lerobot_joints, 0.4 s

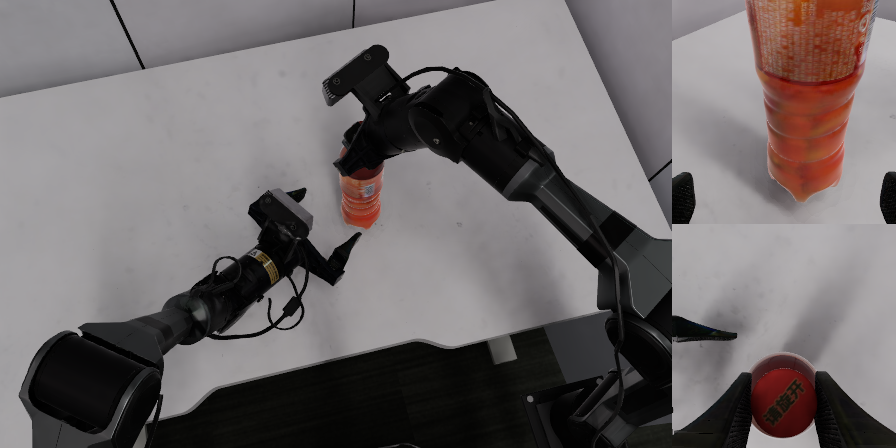R joints 30 99 -93 -1 59 0, 384 -86 263, 44 25 -86, 51 -86 0, 31. L joints -37 113 -48 26 -39 -12, 351 -31 100, 52 -75 -42, -82 -58 1, 99. Camera 14 34 954, 35 -8 -93, -23 -97 0
{"right_j1.pos": 30.2, "right_j2.pos": 99.1, "right_j3.pos": -92.6, "right_j4.pos": -1.5, "right_j5.pos": 58.7, "right_j6.pos": -0.1, "right_grip.pos": 31, "left_j1.pos": -36.9, "left_j2.pos": 112.9, "left_j3.pos": -47.6, "left_j4.pos": 26.0, "left_j5.pos": -39.1, "left_j6.pos": -11.7, "left_grip.pos": 100}

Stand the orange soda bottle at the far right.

{"right_j1.pos": 21.0, "right_j2.pos": 98.3, "right_j3.pos": -96.8, "right_j4.pos": -0.4, "right_j5.pos": 61.2, "right_j6.pos": -1.9, "right_grip.pos": 0, "left_j1.pos": -35.3, "left_j2.pos": 104.2, "left_j3.pos": -42.0, "left_j4.pos": 28.8, "left_j5.pos": -39.8, "left_j6.pos": -13.9, "left_grip.pos": 100}
